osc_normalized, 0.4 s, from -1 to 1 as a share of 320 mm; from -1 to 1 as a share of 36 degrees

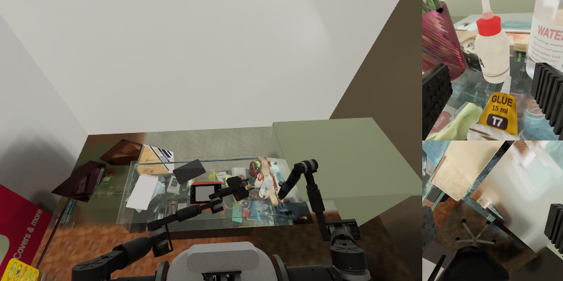R 483 -430 96, 0 0 -100, 67 -75 0, 80. L 565 -234 74, 40 -84 -38, -92 -38 -13, 58. Camera -43 21 1268, 64 -2 -77, -5 -100 -2

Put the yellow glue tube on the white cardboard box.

[0.000, 0.000, 0.000, 0.000, 0.000, 0.000, -1.00, -0.001, -0.025, -0.056, 0.192, -0.006, -0.098, -0.45]
